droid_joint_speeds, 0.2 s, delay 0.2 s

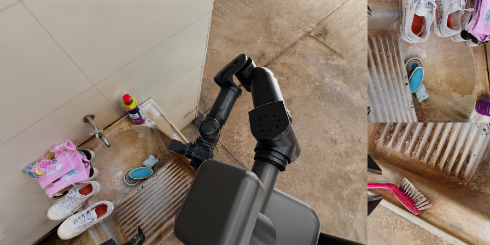R joints -50 -63 94 -144 -141 8 -84, 148 -147 62, -12 -1 -99, 3 -100 1, 28. L joints -57 98 -95 -146 72 22 16, 292 227 110, 53 -41 -74, -61 -79 1, 107. Camera 152 6 918, 17 -33 -93, -88 -47 0

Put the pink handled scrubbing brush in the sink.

[-0.01, -0.04, 0.09, -0.05, 0.06, -0.07, 0.03, 0.74, 0.00, 0.00, 0.00, 0.00, 0.00, 0.00, 0.00, 0.00]
